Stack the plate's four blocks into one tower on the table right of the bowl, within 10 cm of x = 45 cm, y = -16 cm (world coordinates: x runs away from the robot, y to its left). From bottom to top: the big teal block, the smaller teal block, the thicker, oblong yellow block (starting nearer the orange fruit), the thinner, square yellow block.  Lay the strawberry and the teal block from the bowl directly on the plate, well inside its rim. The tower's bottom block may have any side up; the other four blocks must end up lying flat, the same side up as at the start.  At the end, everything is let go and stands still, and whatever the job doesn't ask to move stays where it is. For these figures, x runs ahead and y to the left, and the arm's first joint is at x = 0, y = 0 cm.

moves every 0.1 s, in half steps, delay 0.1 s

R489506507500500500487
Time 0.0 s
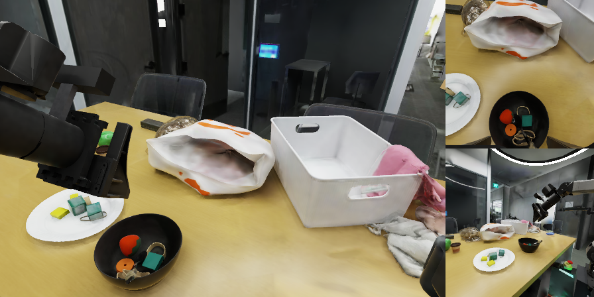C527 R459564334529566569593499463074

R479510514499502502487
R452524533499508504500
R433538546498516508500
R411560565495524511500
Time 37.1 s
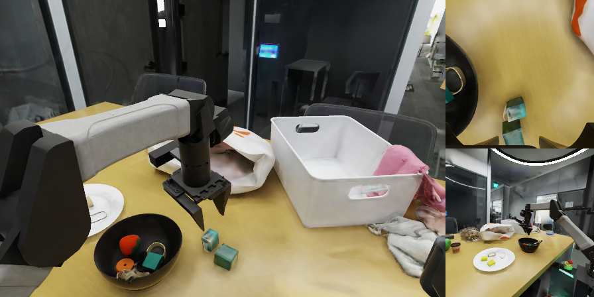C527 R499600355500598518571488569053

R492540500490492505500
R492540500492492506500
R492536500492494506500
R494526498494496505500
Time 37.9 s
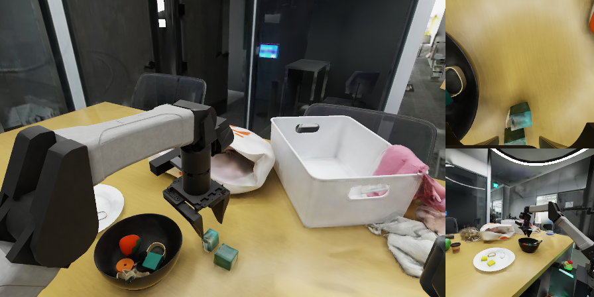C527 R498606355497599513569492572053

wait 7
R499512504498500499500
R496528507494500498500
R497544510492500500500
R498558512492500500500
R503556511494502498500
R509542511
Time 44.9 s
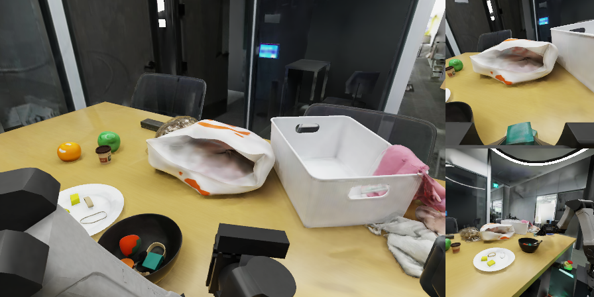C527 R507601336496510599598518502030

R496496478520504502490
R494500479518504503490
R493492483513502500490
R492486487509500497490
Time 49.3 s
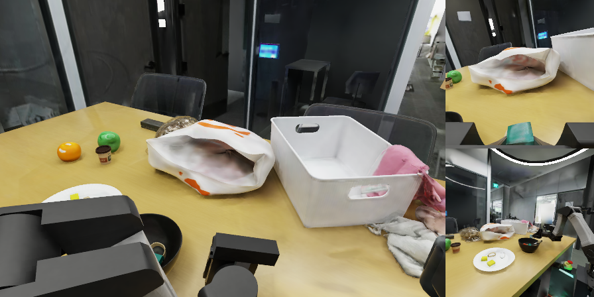C527 R506606345498498600598519503029

R506524508
R503514505
R503504503
R502504501
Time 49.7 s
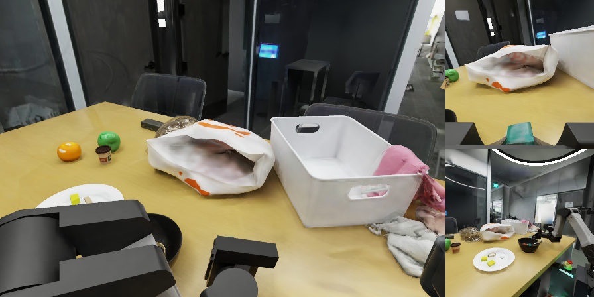C527 R506609346499498600598519502029

hold
hold
hold
R498502499499500502523
R498502499499500502523
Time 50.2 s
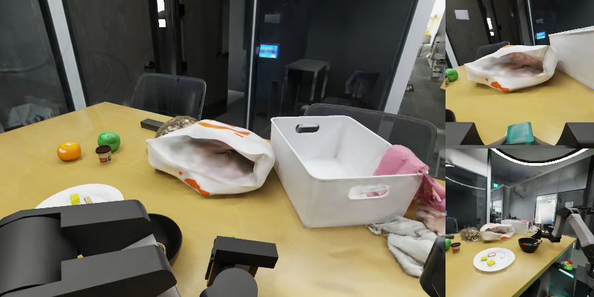C527 R507609346499498600598518501029

R498502499499500502522
hold
hold
hold
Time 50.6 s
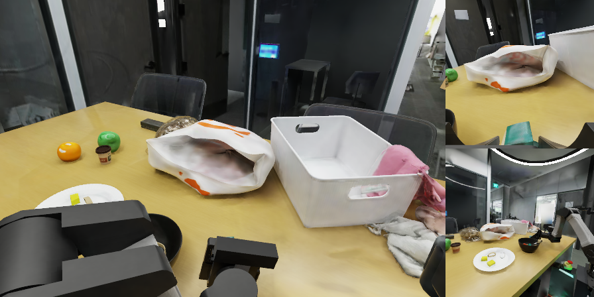C527 R507609346499499600598518501052

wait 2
R499484497
R499468496
R497434489497500503500
R497400484
R463396497490496497500
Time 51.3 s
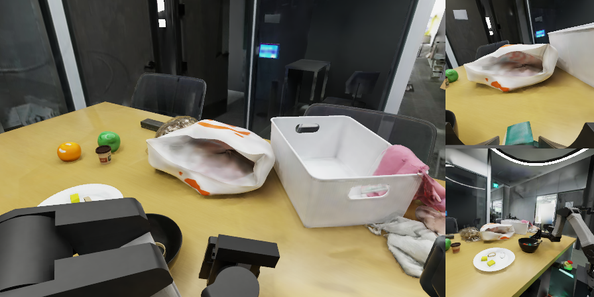C527 R506607346499500600598521501052

R426418515483494493500
R392466525472490496500
R374502534465486498500
R380522530461486496500
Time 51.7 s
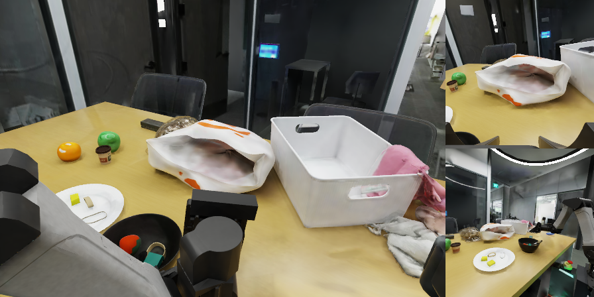C527 R496592350494504600599514505052

R391526521458488493500
R397524516457488489500
R397522514456486486500
R398516519453484483500
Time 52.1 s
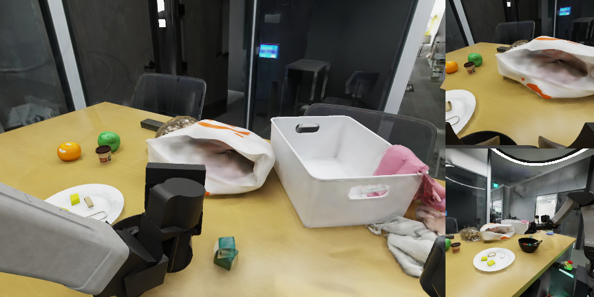C527 R476594357484523596598511513052

R401508522453482481500
R397502522453480477500
R392502519449480476500
R386504517445478475500
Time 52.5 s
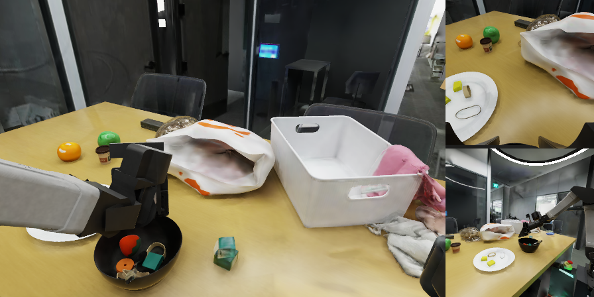C527 R458596365475544586597506525052

R383510518443478474500
R383526520443478476500
R385546514438480477500
R393554509439484479500
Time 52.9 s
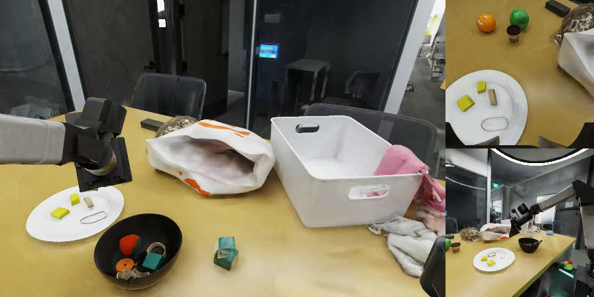C527 R435592376469563571591499541052

R400544507446486479500
R410536512455490482500
R415530518463492484500
R431536519472496489500
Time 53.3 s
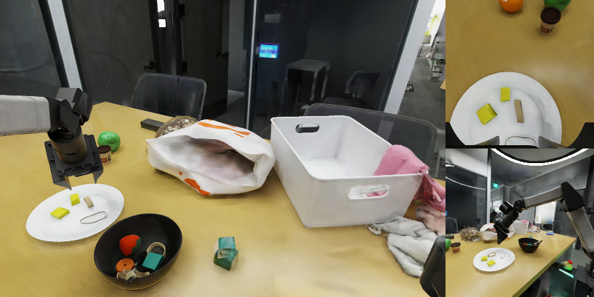C527 R415598385468579553585499552052

R444544518477500493500
R471546506482504497500
R487542502486506498500
R502526492490506499500
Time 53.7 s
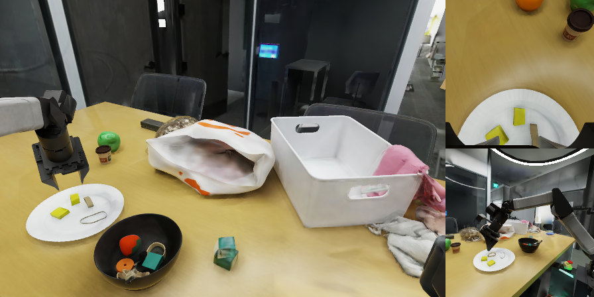C527 R404604390469584545583500556052

R506508495494506500500
R506498495496506501500
R506496495497504501500
R506498495495504503500
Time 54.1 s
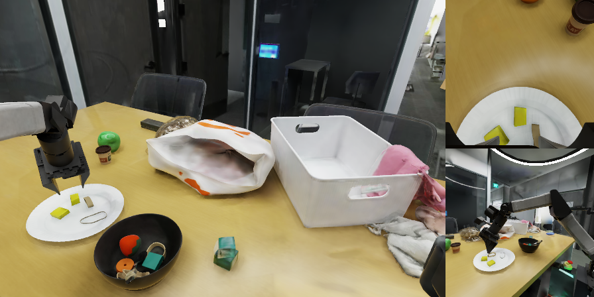C527 R404606390470585544583500556052

R506498494495504503500
R504498495
R502502494
R503502497
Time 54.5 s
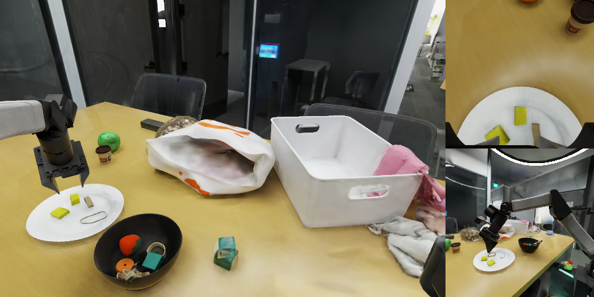C527 R404606390470585544584501555052

hold
hold
hold
hold
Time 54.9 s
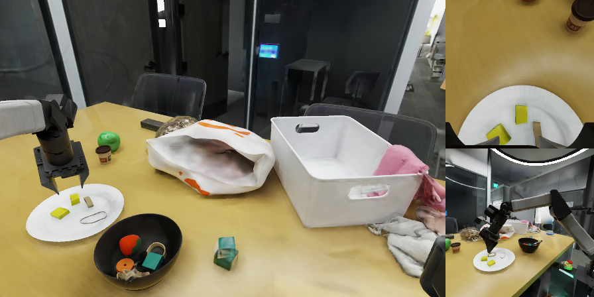C527 R404606389470585543584502554052

hold
hold
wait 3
R493510510502500501485
R488520524502500501485
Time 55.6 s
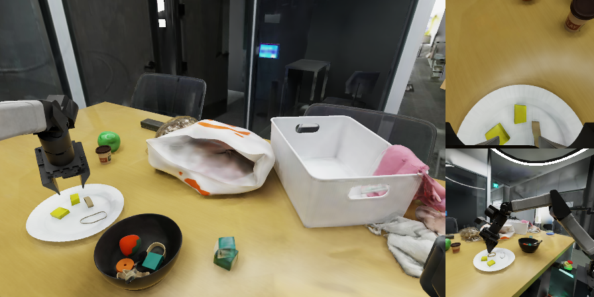C527 R404606389471585543584502554046

R484536533
R481548536503500499505
R482546526
R485536522
